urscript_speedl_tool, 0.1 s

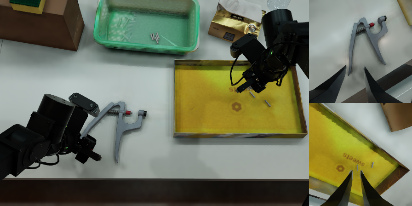R 266 796 391, -5 99 9, 82 -1 57, 18. L -156 807 247, 26 91 32, 85 -6 -52, 40. Camera 850, 2 92 39, 100 -2 0

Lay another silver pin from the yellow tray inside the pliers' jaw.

speedl(in_tool([0.000, 0.000, 0.000, 0.00, 0.00, 0.00]), a=5) # right
rq_move(201) # right
speedl(in_tool([-0.035, -0.083, -0.015, -0.70, 0.78, 1.20]), a=5) # left
rq_move(190) # left
